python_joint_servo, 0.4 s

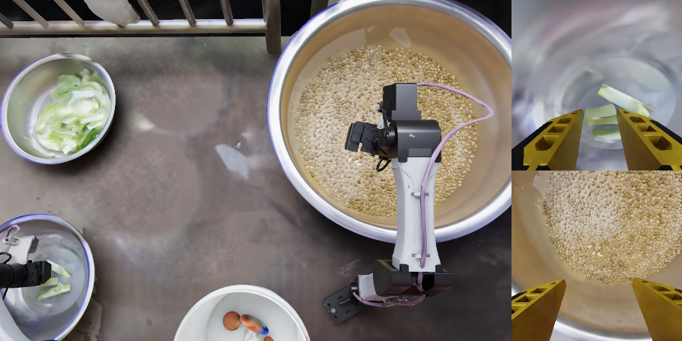R joints -29 99 110 -87 0 13, 304 -480 247, 21 -11 -97, -67 -74 -6, 89. L joints 17 146 136 -77 1 41, 478 455 39, 4 0 -100, -40 -92 -1, 44. Camera 192 -170 1083, 23 -5 -97, -47 -88 -7
right.servo_j([-0.514, 1.731, 1.919, -1.517, 0.000, 0.231])
right.gripper.move(0.089)
left.servo_j([0.298, 2.544, 2.366, -1.350, 0.020, 0.712])
left.gripper.move(0.044)

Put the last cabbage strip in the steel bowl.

right.gripper.move(0.090)
left.servo_j([0.306, 2.547, 2.362, -1.351, 0.005, 0.721])
left.gripper.move(0.057)
